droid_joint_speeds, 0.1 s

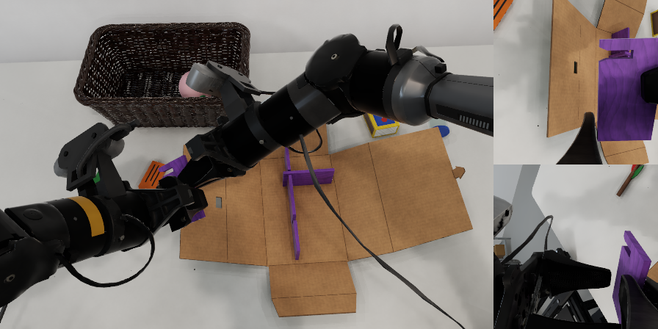R joints 39 112 -75 65 55 -34, 250 98 178, -21 78 -59, 44 -47 -77, 4. L joints -39 62 -30 -1 22 -52, 214 113 172, 47 -46 -75, 8 -83 55, 56. Camera 6 11 625, 50 4 -86, -1 -100 -5

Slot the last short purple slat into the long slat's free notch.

[-0.01, 0.01, -0.05, -0.15, 0.05, 0.02, 1.00, 0.04, -0.38, -0.12, -0.04, 0.50, 0.07, 0.44]
